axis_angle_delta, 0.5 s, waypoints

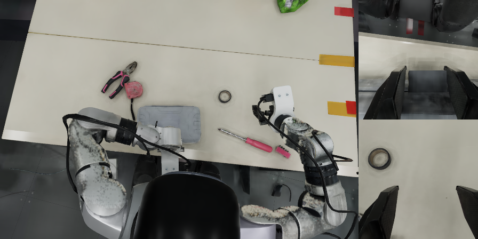R 312 -213 99, 60 20 -77, 30 -95 -1, 60. L 151 51 23, -8 -1 -100, -18 98 0, 38. Camera 96 16 755, 21 2 -98, 14 -99 1

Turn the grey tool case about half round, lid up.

right position: 0.0 0.0 0.0; rotation: 0.51 0.18 0.84 0.1; gripper: 6.0
left position: 2.7 -3.6 0.3; rotation: 0.00 0.03 1.00 24.7; gripper: 0.0
